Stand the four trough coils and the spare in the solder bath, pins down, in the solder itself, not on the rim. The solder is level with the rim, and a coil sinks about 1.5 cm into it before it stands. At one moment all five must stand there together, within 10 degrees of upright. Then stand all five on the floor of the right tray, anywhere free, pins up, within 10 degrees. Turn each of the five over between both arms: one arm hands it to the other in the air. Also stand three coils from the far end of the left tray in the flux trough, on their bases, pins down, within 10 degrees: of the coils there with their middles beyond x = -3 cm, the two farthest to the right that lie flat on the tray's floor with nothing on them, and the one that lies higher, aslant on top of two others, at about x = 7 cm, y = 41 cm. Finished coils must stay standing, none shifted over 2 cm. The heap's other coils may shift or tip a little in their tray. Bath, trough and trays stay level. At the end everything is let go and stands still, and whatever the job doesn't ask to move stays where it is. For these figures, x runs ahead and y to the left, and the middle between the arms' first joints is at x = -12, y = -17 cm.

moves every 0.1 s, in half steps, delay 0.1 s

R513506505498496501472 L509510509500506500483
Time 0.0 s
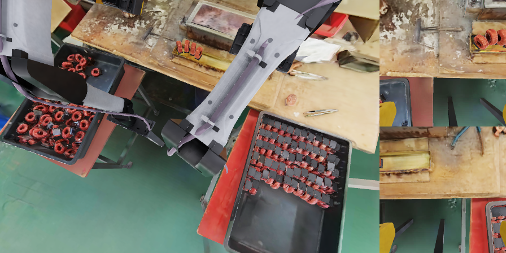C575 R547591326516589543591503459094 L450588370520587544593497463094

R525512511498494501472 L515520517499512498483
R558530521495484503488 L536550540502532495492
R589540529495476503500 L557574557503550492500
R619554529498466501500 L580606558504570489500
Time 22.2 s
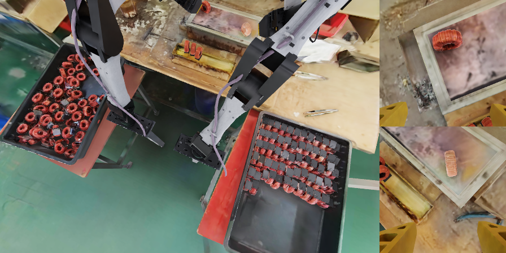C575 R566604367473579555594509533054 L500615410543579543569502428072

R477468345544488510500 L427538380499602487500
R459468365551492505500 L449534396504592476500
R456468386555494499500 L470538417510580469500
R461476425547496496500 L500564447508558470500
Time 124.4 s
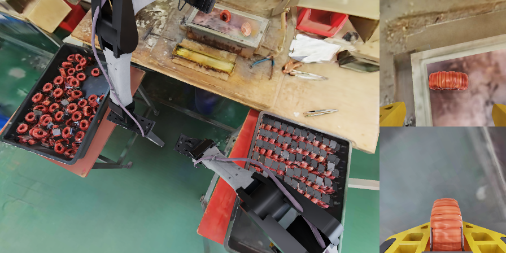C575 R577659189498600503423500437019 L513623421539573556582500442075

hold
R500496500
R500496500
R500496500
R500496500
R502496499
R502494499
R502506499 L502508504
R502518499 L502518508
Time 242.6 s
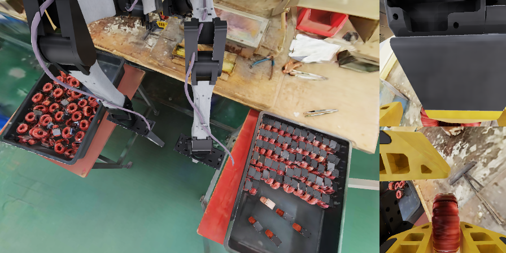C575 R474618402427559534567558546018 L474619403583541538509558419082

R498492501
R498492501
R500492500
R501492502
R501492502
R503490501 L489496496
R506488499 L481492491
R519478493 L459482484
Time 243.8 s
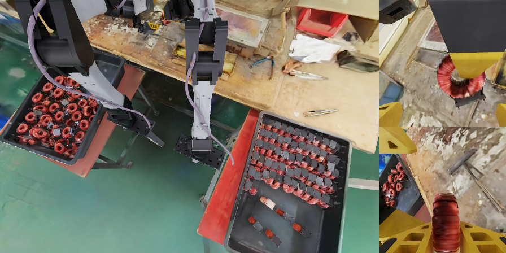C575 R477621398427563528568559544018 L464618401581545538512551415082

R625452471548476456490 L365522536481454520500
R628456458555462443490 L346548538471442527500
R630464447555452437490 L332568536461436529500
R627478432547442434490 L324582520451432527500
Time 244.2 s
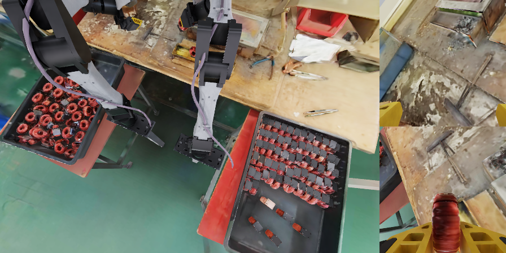C575 R496622391437573528571539559018 L443619405566556550527545415082

R628490423540436433490 L318582507449430528500
R611506426530436442490 L316576488449430528500
R598514430523438450490 L316572475449430528500
R570532446513454465490 L318570454448430526500
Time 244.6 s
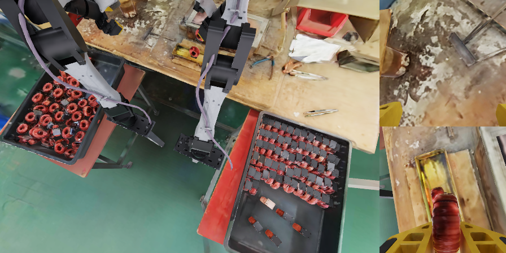C575 R514626380452585521556511582018 L416629406540576551551528419082

R552548460506466475490 L320568440447430524500
R534548473502482486490 L325562422447432524500
R525544486502492490490 L329556412447432524500
R520526491 L337550395447434523500
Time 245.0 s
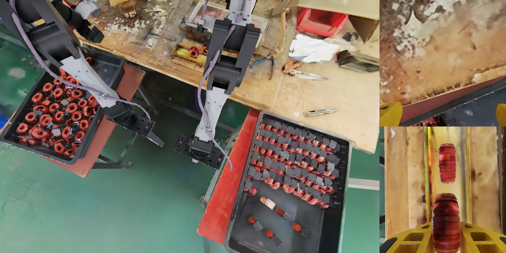C575 R520638374458590512540506592018 L390638397515591539574516434082

R516512492 L342546384445436523500
R514496498504504500490 L358546379447440523500
R513484500505506502490 L371550379448444522500
R512480501505506502490 L402566398457456518500
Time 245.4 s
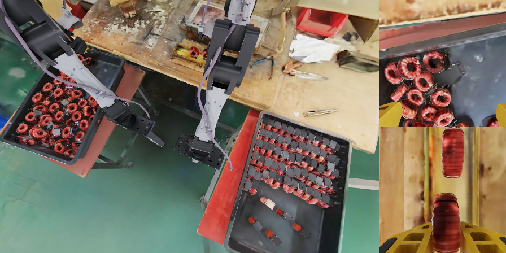C575 R520643373459591511537506593018 L367643381497599517590510457082

R512478501505506502490 L426582416465466514500
R512478501505506502490 L457596441475478507500
R510478502505506502490 L483612453479486503500
R510478502505508502490 L499606459483490497500
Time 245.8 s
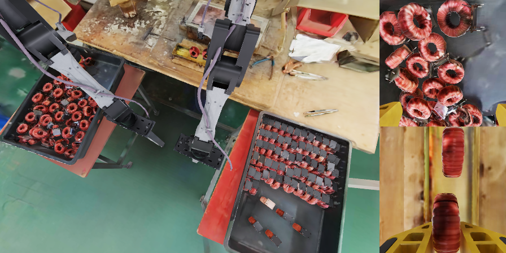C575 R520643373460591511537505593018 L356653373488599505594513469082

R510478502505508502490 L502590462485492496500
R510478502505508502490 L501566464488492497500
R510476502505508502490 L500554462488492497500
R510474502505508502490 L503540463488494497500
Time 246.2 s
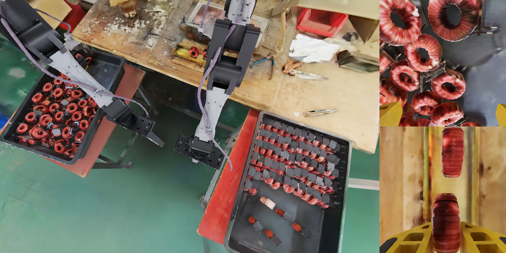C575 R521643373460591511537505593018 L355663373489599503594512469082

R509476500505508502490 L504534465488494497500
R510474502505508502490 L503528468488494499500
R509474500505508502490 L503528468488494499500
R510472502505508502490 L504528470488494497500
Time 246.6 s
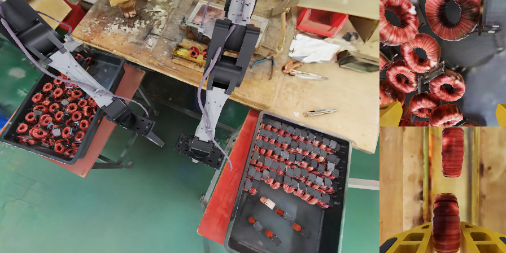C575 R521643373460591511537505593018 L355665372489599502595511470082

R510472502505508502490 L505528469489494496500
R510472502505508502490 L504526470490494498500
R510472502505508502490 L504524470490494498500
R508472503505508502490 L504524470488494499500
R506472504505506502490 L504524470488494499500
R504472505505504502490 L504524470488494499500
R503474505507504501490 L504524470490494498500
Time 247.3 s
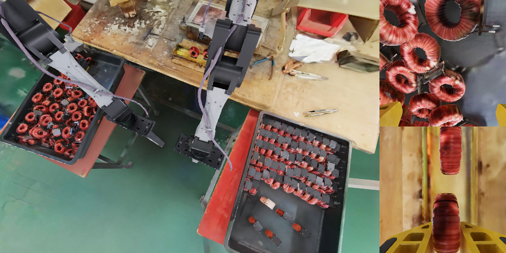C575 R521643373459591512538505592018 L355665372489599502595511470082

R503474505506504499490 L504524470489494496500
R504474505506504499490 L502520475490494498500
R504474505504504500490 L501518478493496499500
R504476505504504500490 L501516479493496499500
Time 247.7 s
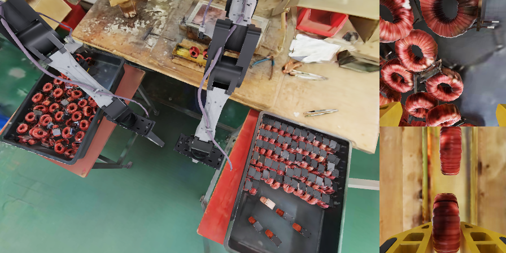C575 R521643373459591512538505592018 L356666371489599501595511470082

R504476505506504499490 L501516479493496499500
R503474505506504499490 L501516479493496499500
R504476505504504500490 L501516479493496499500
R504476505504504500490 L501516479493496499500
R504476505506504499490 L501516479493496499500
R504476505506504499490 L501514484495496498500
R504476505504504500490 L499510489
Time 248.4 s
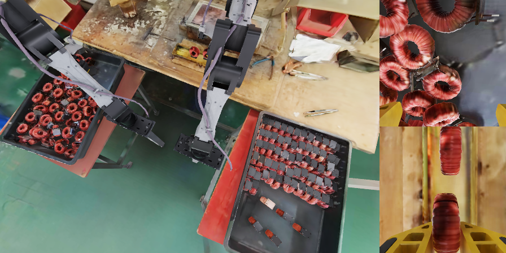C575 R521643373459591512538505592018 L356666370489599499595510470082

R503476503504504500490 L500506496
R504476505504504500490 L501504497
R504476505504504500490 L501504497
R504476505504504500490 L501502497
R504476505506504499490 L501502497
R503476505504504500490 L501504497
R503478505504504500490 L501504497
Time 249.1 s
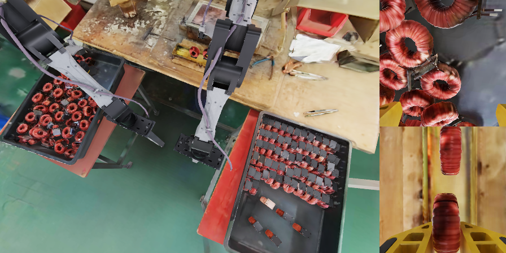C575 R521642373459591512538505592018 L356667369490599498595509471082

R503480505504504500490 L501504497
R503480507506502499490 L501504497
R503480505506502499490 L501502497
R503480505506502499490 L502502499
R503480505
R504480505
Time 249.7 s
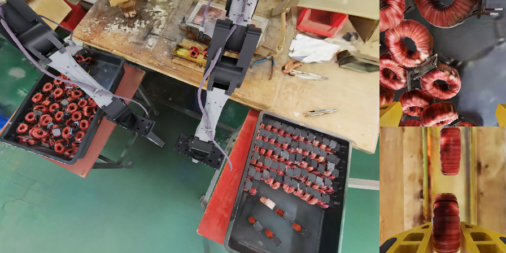C575 R521642373460591512539505592018 L356667368490599498595509471082

R503482505
R503484505
R503486505
R503488505
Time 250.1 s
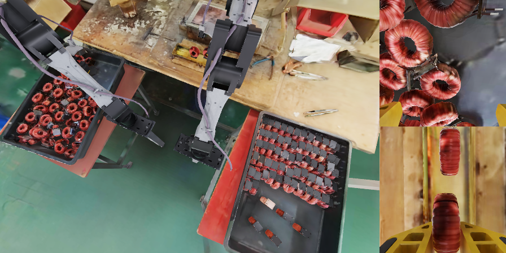C575 R521641373460591513539504592018 L356668368490599498595509472082

R503488505
R503488505
R502488504
R503488505
R502488504
R502488504
R502488504
R502488504
R508494503 L498514496
R513502500 L496528495
R516510497 L494542496
R514516498501498502490 L491548495
R505518496 L491538495
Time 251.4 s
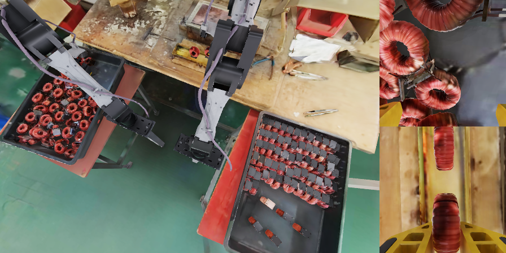C575 R523641373460591515540503591018 L356673368490599497596509472082

R497520495 L493528494
R492526497 L492512497
R489532496 L493506499
R486536498 L493504499
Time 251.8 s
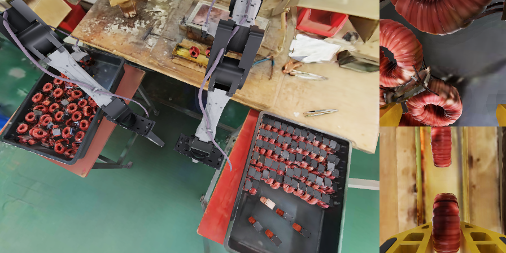C575 R524641374460590516540501592018 L355677368490599497596508472082

R485538496 L493506499
R485536496 L493506499
R486534493495498503490 L493506499
R486530493495498503490 L495506498
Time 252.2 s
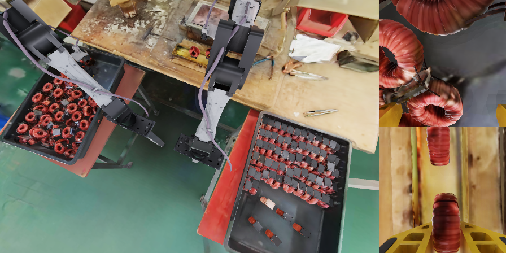C575 R524644374460590517540500592018 L355677368490599497596509472082

R486526493493498503490 L495506498
R487522495495498503490 L497504497
R487522495495498503490 L497504497
R485522496495498503490 L497504497
R485522496495498503490 L497504497
R485522496495498503490 L497504497
R484522494493498503490 L497504497
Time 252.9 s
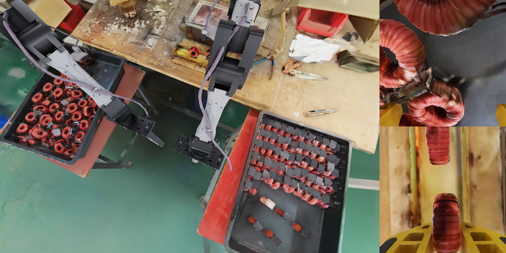C575 R524645374461590517540500592018 L355677368490599497596509472082

R486522493493498503490 L497504497
R487520495495498503490
R489520494495498503490
R489520494495498503490
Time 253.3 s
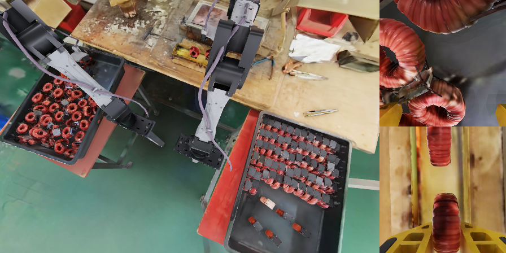C575 R524645374460590517540501592018 L355677368490599497595509472082

R489518496495498503490
R489518496495498503490
R489518496
R489518496
R489518496
R489518496
R489518496
R491516495
R494516496
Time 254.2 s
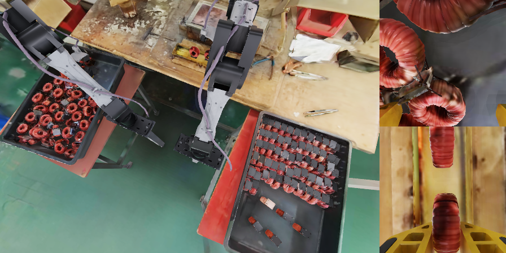C575 R523645374460590516540501592018 L355677368490599497595509471082

R497514497
R499514498
R499514498
R499514498
R499514498
R499514498
R499514498
R499512498
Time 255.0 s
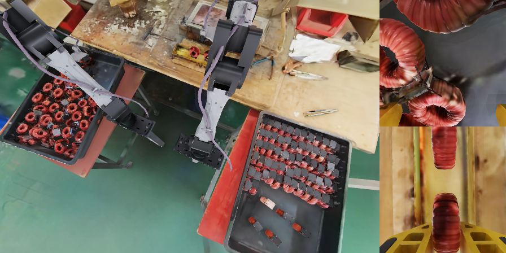C575 R523646373459590515539502592018 L355677368490599497595509471082

R499506498
hold
hold
hold
R500500500500500500529 L500502500500498500472
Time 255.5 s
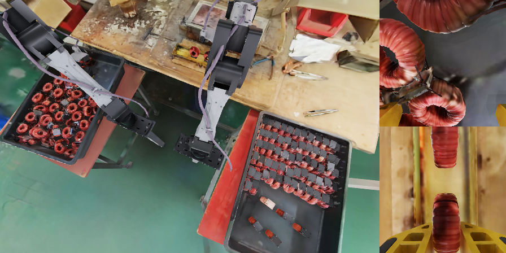C575 R523647373459590514539503592018 L355677368490599497595509471082

R500500500500500500529 L500502500500498500472
R500500500500500500521 L504498500499500498486
L505490506
L505490506
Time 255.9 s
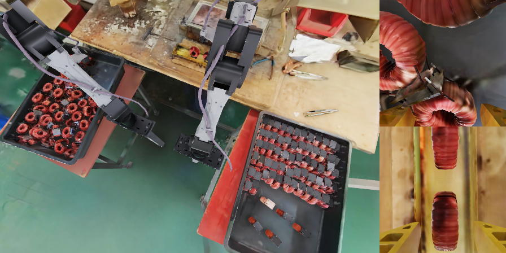C575 R522647373459590515539503592046 L354679367490599497596509472055

L505490506
L505494506
L504498505
R505492497 L503504505
R511482495 L503508505
R522452496 L504504505
R534424497507500497500 L503500503
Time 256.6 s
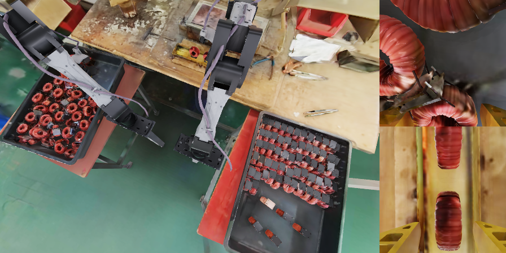C575 R522647372458590512539506592046 L354680367490599497596509472055

R535390513518502496500 L503500503
R535372513522506496500 L503500503
R506362526523520502500 L503500503
R477358537522532510500 L503500503
